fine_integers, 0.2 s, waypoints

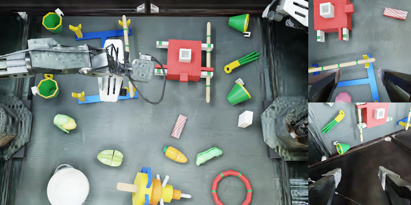R 213 -315 322, 45 27 -85, 14 92 37, 61. L 115 55 179, 16 -31 -94, -98 8 -19, 61. Camera -151 -21 908, 26 0 -97, 0 -100 0
21341,-31466,32152,3012,26500,4612,6140,11524,5538,17922,20059,-22392,5237,6140

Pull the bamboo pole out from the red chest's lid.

21625,-31304,32741,2901,26375,4760,6140,11149,5109,18826,19652,-22421,5058,6140
